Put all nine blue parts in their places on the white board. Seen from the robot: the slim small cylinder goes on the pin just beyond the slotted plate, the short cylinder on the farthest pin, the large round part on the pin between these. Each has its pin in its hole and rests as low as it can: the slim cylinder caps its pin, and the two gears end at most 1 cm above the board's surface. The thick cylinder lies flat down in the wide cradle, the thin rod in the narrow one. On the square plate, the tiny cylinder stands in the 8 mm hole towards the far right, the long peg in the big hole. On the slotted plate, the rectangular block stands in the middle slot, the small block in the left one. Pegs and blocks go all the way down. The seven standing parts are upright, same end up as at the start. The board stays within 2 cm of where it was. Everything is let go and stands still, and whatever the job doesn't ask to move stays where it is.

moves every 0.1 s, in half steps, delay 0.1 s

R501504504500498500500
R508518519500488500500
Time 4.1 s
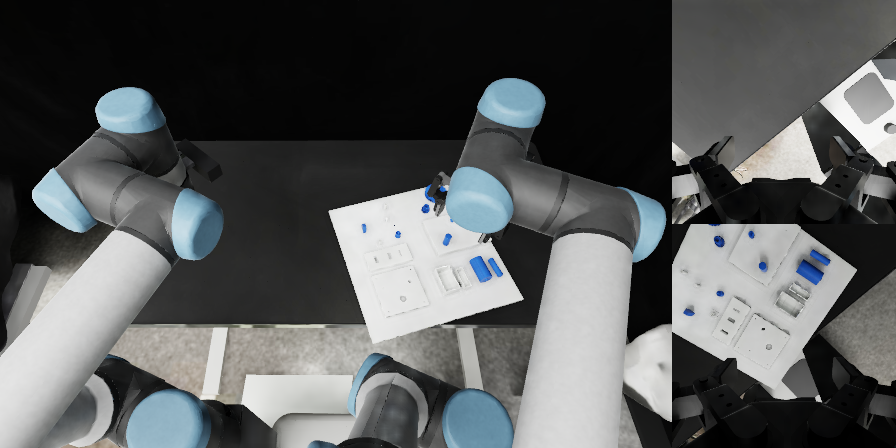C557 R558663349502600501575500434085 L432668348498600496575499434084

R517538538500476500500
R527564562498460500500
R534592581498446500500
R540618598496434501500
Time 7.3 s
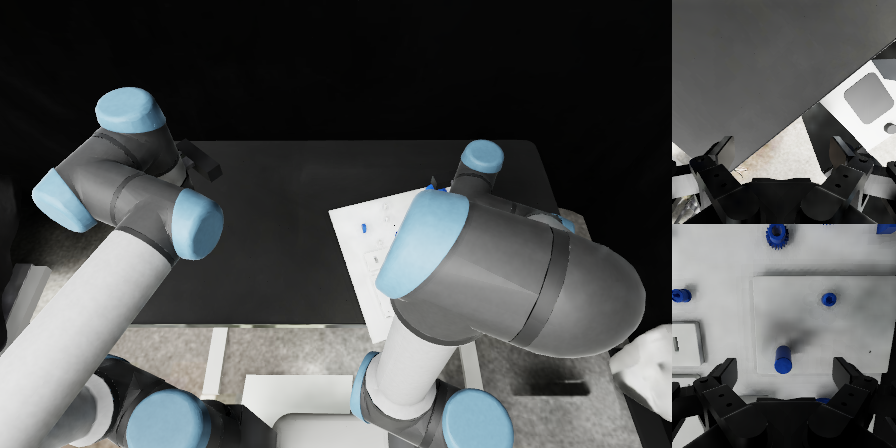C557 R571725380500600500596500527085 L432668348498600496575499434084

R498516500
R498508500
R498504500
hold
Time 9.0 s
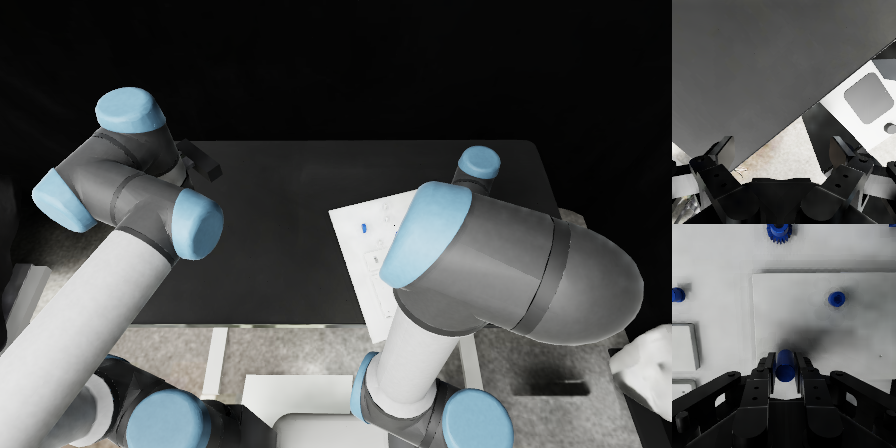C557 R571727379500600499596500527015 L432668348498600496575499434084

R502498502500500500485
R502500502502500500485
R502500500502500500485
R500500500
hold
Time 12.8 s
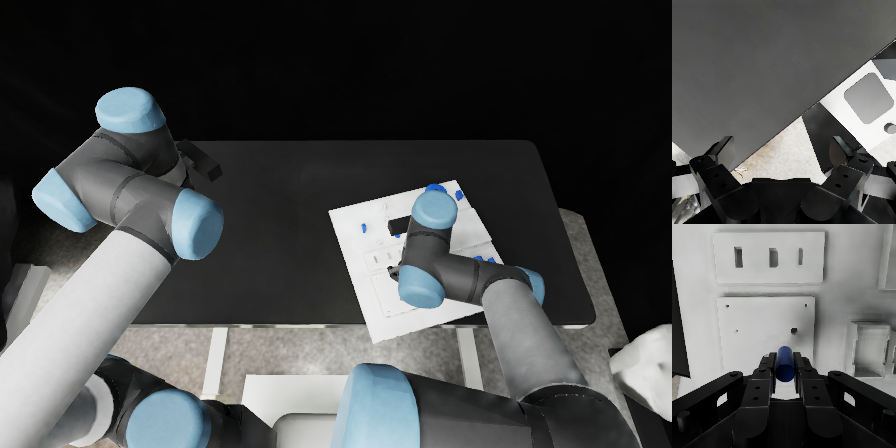C557 R542721345500600501596500527015 L432668348498600496575499434084

R487508476
R494504487
R497504492
R499502494
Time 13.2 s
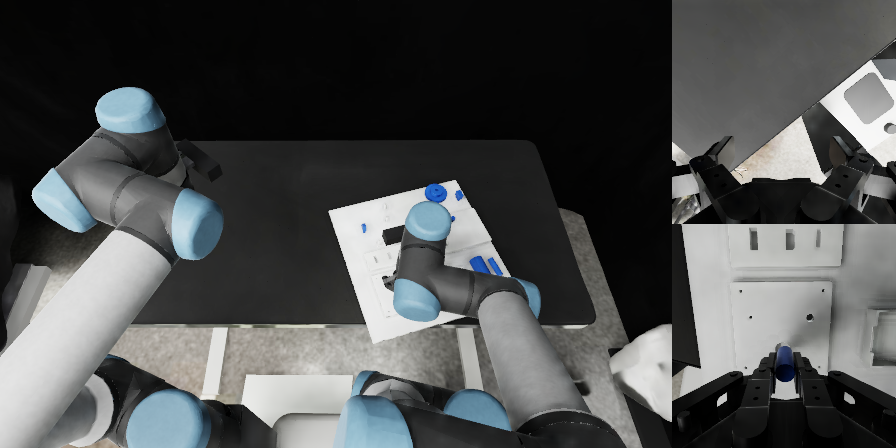C557 R541722343500600501596500527015 L432668348498600496575499434084

hold
hold
hold
hold
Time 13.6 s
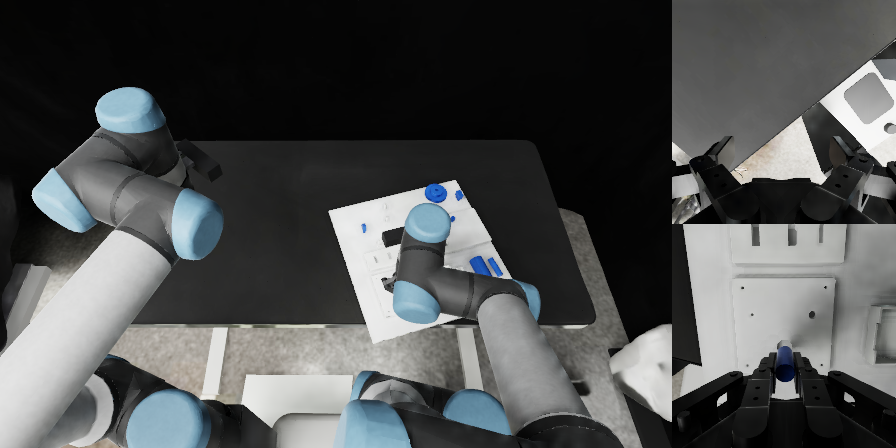C557 R540722342500600500596500527015 L432668348498600496575499434084

hold
R500504502
R500506502
R498510502
R498510502
R498512500
R498510500
R498510500
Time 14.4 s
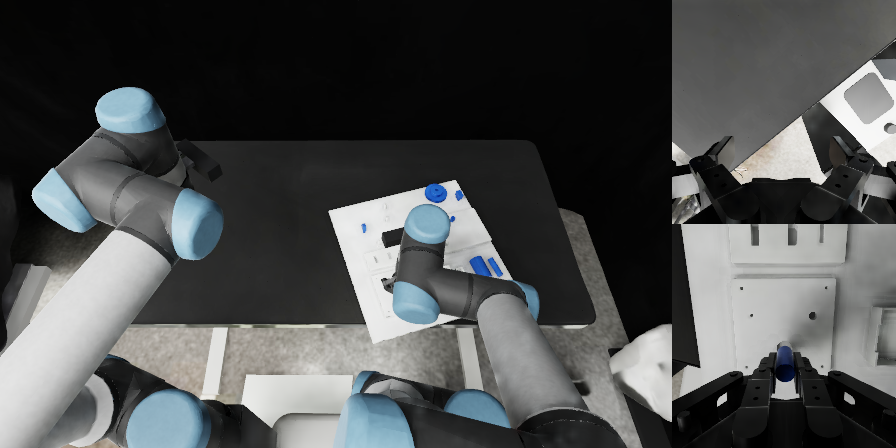C557 R540723342500600500596500527015 L432668348498600496575499434084

R498510500
R498510500
R498510500
R498508500
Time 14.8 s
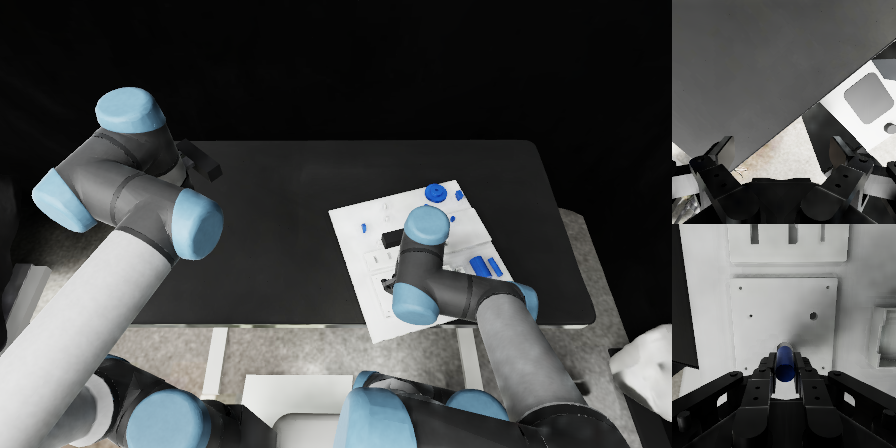C557 R540724342500600500596500527015 L432668348498600496575499434084

R498508500
R498506500
R498506500
R498506500
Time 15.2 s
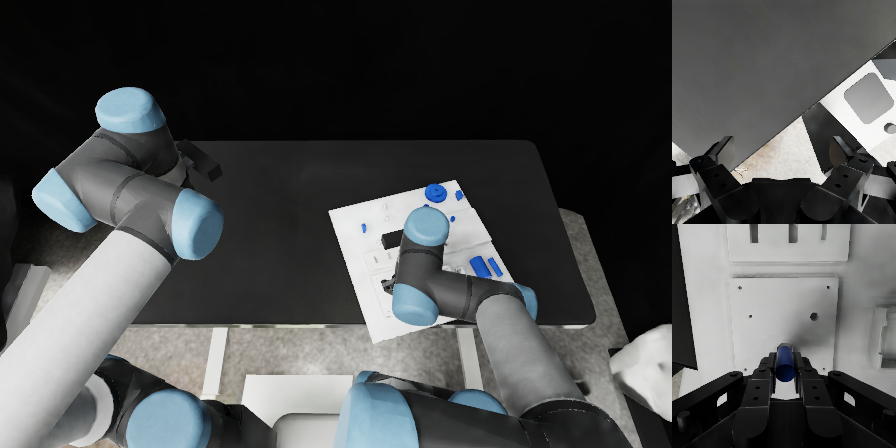C557 R540725342500600500596500527015 L432668348498600496575499434084

R498506500
R498506500
R498506500
R500506500
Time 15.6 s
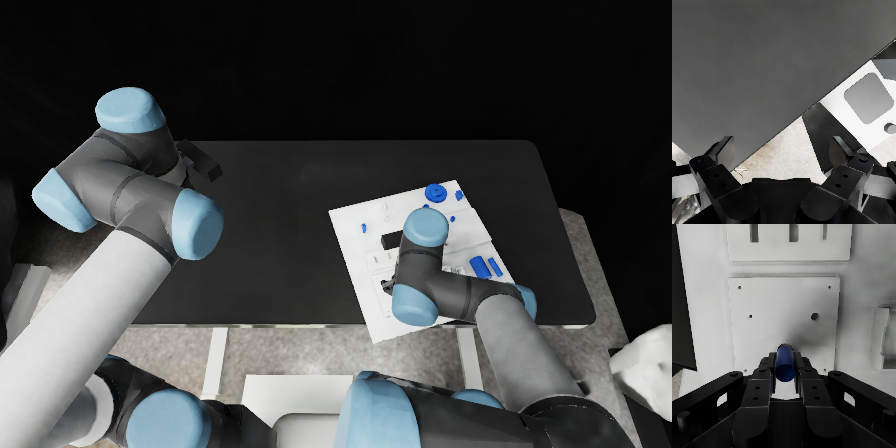C557 R540725342500600500596500527015 L432668348498600496575499434084

R500508500
R500506500
R500506498
hold
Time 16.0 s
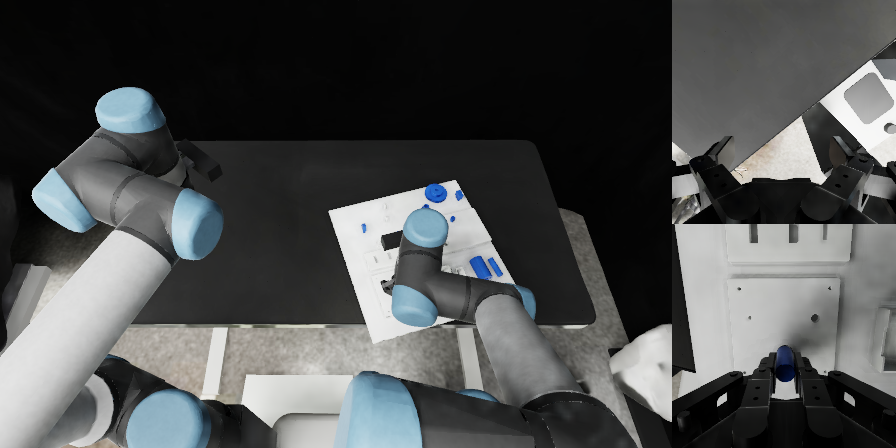C557 R540726342500600501596500527015 L432668348498600496575499434084

hold
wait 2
R500504500
R500506500
R500506500
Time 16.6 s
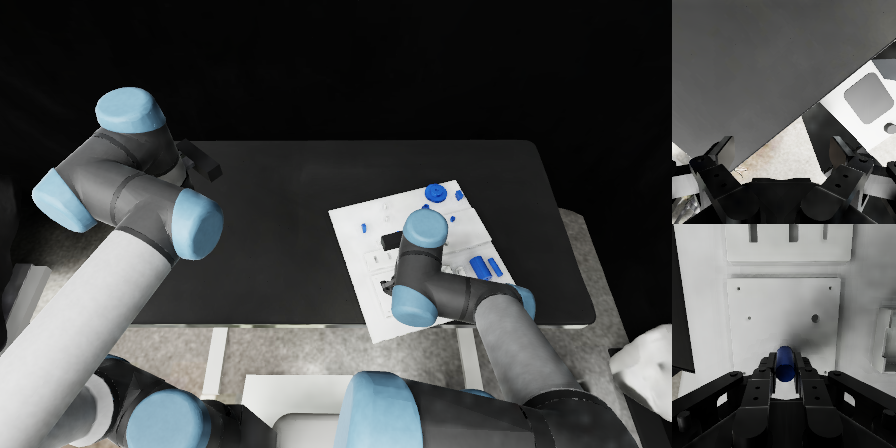C557 R540726342500600501596500527015 L432668348498600496575499434084

R500506500
R500504500498500500514
R500502500500500500509
R500502502500500500509
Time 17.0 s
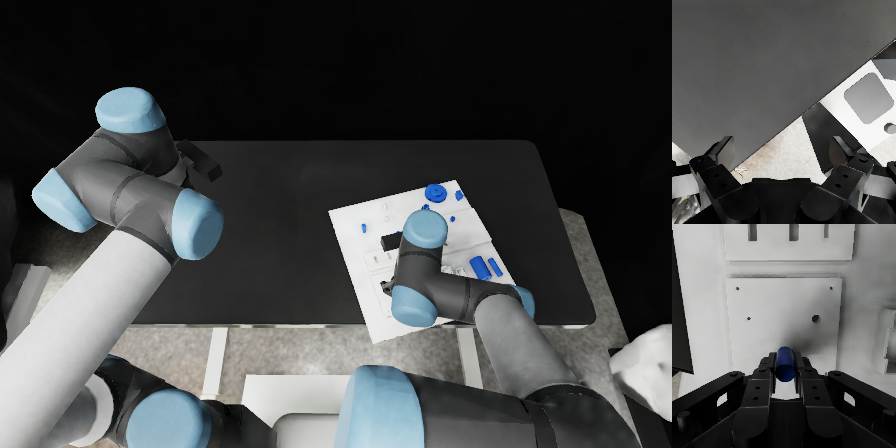C557 R540727342500600500596500527015 L432668348498600496575499434084

R500500502500500500509
hold
hold
hold
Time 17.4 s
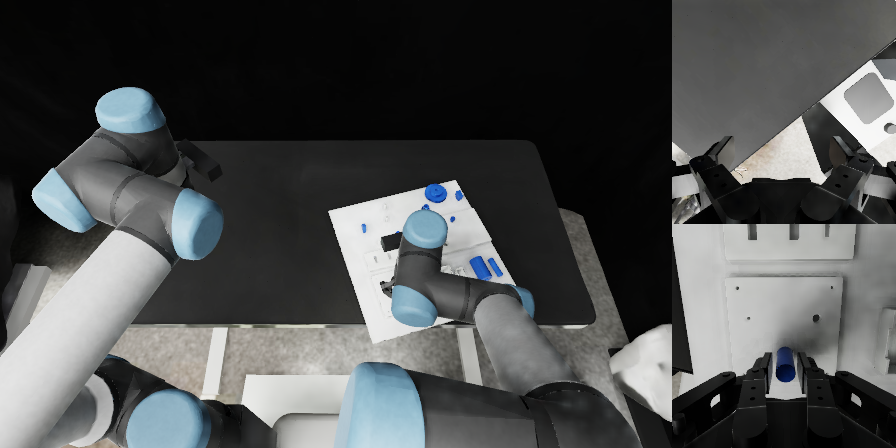C557 R540727342500600500596500527024 L432668348498600496575499434084

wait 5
R500488500500500500519
R500476500500500500519
R500464500500500500519
R500456500500500500519
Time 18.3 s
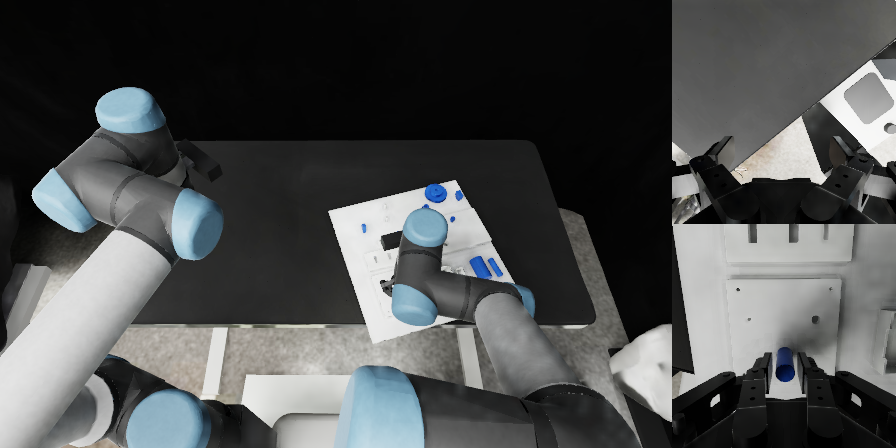C557 R540726342500600500596500527037 L432668348498600496575499434084

R500452498500500500506
R500450498
R500450498
R500460498
